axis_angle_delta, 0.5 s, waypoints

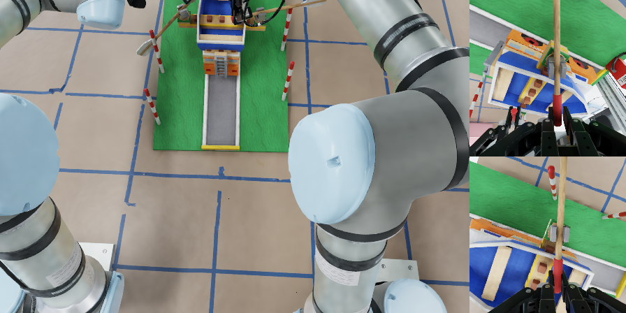R 643 -26 238, 10 1 -99, -93 -37 -10, 13. L 682 67 279, 39 -50 -77, 87 48 13, 18. Camera -4 -44 900, 39 1 -92, 5 -100 1

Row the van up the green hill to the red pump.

right position: -1.4 -0.5 -0.2; rotation: -0.15 0.00 0.99 13.7; gripper: 0.0
left position: 0.0 0.0 0.0; rotation: -0.03 -0.21 -0.98 0.1; gripper: 1.8
